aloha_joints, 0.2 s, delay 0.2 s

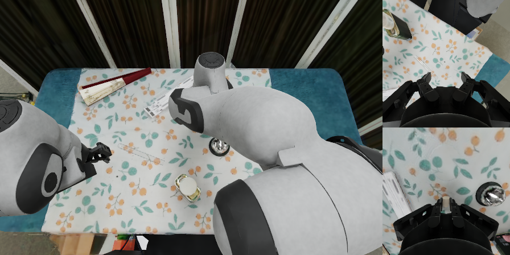R joints 20 34 -4 -108 6 143 28, 612 -59 53, 1 3 -100, -87 -49 -3, 18. L joints 10 -30 -8 -162 -6 132 110, 344 259 212, 0 0 -100, -52 86 0, 82. Camera 215 -34 818, 40 2 -92, 5 -100 0
[0.168, -0.530, -0.148, -2.819, -0.102, 2.296, 1.921, 0.97, 0.354, 0.600, -0.061, -1.883, 0.110, 2.504, 0.487, 0.21]

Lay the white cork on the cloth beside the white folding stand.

[0.168, -0.530, -0.148, -2.819, -0.102, 2.296, 1.921, 0.97, 0.398, 0.663, -0.084, -1.804, 0.085, 2.461, 0.559, 0.00]
